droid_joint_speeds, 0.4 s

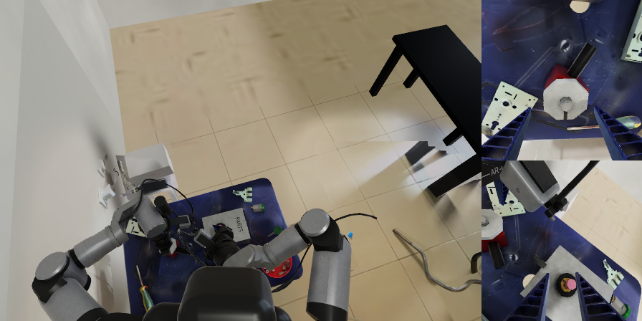R joints -89 -34 103 -129 -11 75 -12, 344 59 187, 63 45 -64, 75 -57 34, 35. L joints -43 60 -44 -108 68 89 106, 318 232 120, -5 -6 -100, -93 -37 7, 83. Camera 73 -40 1272, 46 0 -89, 1 -100 1

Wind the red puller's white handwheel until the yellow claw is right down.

[0.10, -0.08, 0.13, -0.02, 0.38, -0.28, -0.56, 0.65, 0.03, 0.04, -0.08, -0.18, -0.17, -0.01, -0.06, 0.19]
